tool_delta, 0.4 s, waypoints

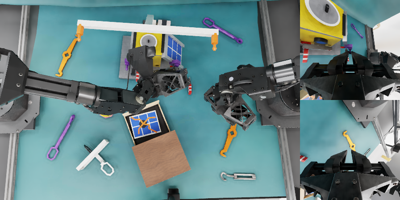R 256 710 84, 34 90 -26, 61 -42 -67, 14. L 81 658 221, 53 59 61, 78 -63 -7, 8. Camera 778, 0 98 20, 100 0 0

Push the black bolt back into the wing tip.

R501495499524524476500 L496480508532500522492
